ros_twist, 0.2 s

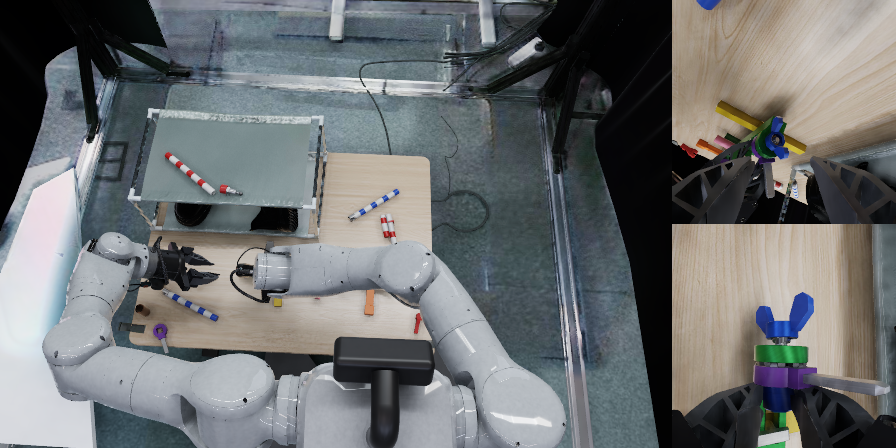R 349 259 57, 27 28 -92, 96 -2 28, 21. L 336 386 104, 16 -70 -69, 83 48 -30, 39. Camera -23 53 1304, 38 2 -92, 5 -100 0

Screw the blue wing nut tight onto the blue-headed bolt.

right_twist: {linear: {x: 0.000, y: 0.000, z: 0.000}, angular: {x: 0.00, y: 0.00, z: 0.00}}
right_gripper: {position: 0.008}
left_twist: {linear: {x: 0.012, y: -0.016, z: 0.006}, angular: {x: 0.53, y: -0.66, z: -0.72}}
left_gripper: {position: 0.033}
